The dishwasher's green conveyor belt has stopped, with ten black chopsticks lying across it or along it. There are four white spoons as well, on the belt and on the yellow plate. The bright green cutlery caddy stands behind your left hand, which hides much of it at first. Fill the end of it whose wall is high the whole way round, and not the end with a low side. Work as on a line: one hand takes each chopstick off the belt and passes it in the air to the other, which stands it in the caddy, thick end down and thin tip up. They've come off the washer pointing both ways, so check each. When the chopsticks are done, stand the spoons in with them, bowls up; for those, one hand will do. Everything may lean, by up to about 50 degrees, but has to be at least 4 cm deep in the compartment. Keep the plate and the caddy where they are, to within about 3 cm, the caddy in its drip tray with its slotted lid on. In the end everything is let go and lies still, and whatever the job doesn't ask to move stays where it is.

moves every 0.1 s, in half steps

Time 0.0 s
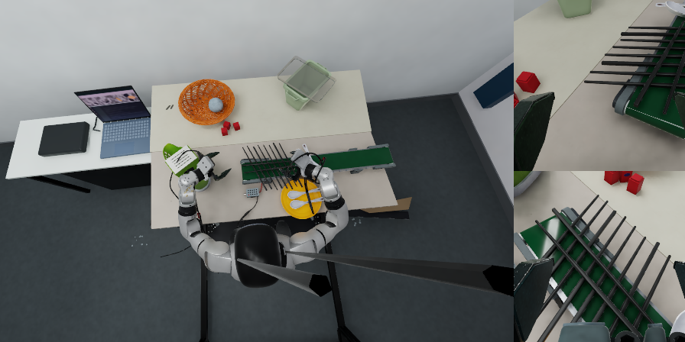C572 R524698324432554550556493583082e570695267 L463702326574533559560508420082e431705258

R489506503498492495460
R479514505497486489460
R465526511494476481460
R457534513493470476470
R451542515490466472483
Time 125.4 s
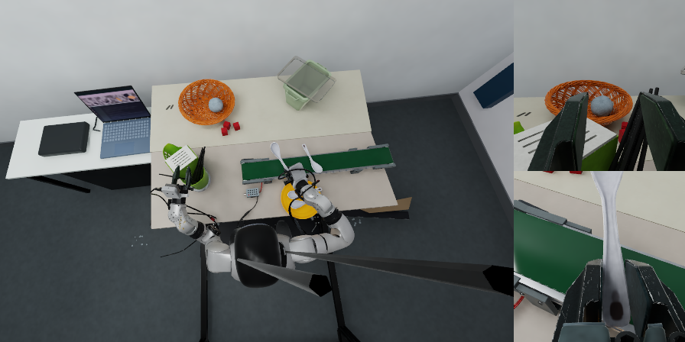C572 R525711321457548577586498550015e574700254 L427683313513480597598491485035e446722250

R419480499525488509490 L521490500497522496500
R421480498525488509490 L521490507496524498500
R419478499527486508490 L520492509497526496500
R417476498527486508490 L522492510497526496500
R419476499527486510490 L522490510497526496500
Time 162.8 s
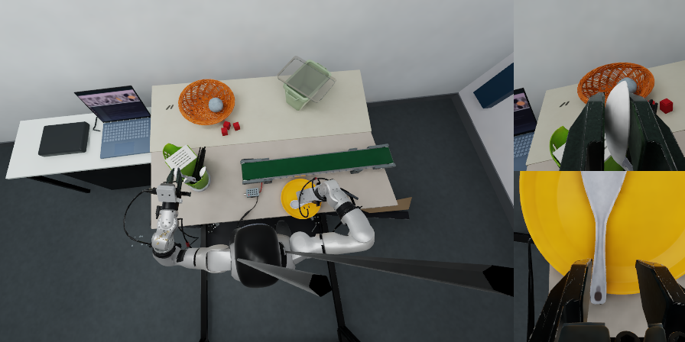C572 R555727291492600501477498597029e575665252 L429664305503503600599516496012e419693234

R514512487493506496500 L496500500
R514512487493506496500
R514512487495506497500
R510510490496504498500
R507506495
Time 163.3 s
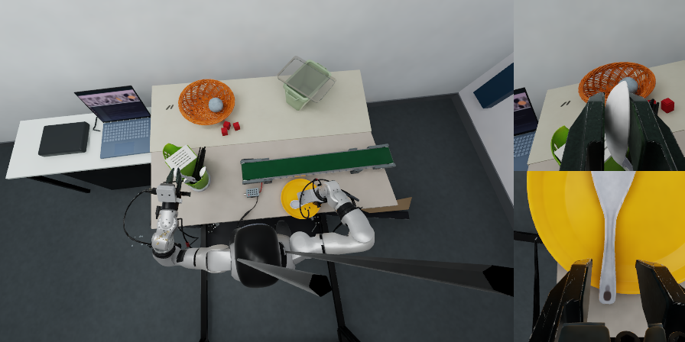C572 R556728290493600498478500598029e575665252 L429664305503503600599517497012e419693234

R504502497
hold
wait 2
R500520500 L500508521497500501490
R502540501 L501514539496500500490
R500556500498500499500 L503532554493500501490
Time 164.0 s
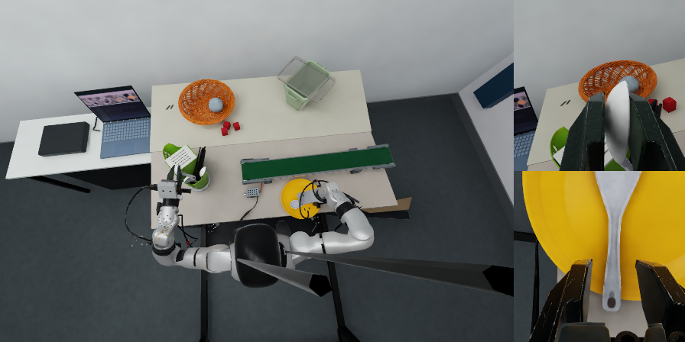C572 R557733289494600497479502598029e575666254 L429665309503505600598517497012e419692235

R499558502 L503546558493500501490
R499546502 L505564541
R501532503 L506576522
R501520503 L508564507
R499512502500500500470 L512554502505502503490
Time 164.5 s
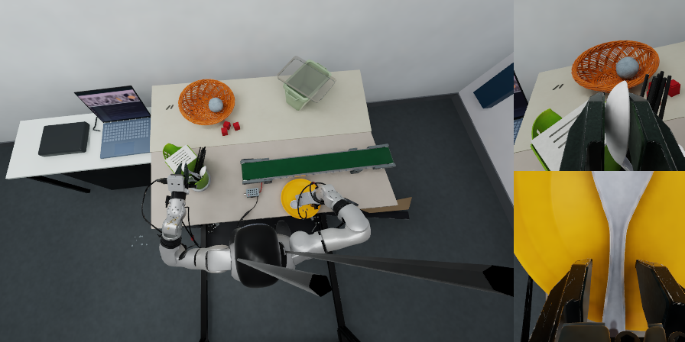C572 R557741289494600497479502598029e575669258 L429680315502510599599516497012e421698235

R499504502500500500471 L512558502505502503490
R497502501500500500485 L512554502
R497502501500500500492 L512550504505502503490
R497502501500500500492 L514550503506502501490
R497502501500500500492 L514550503
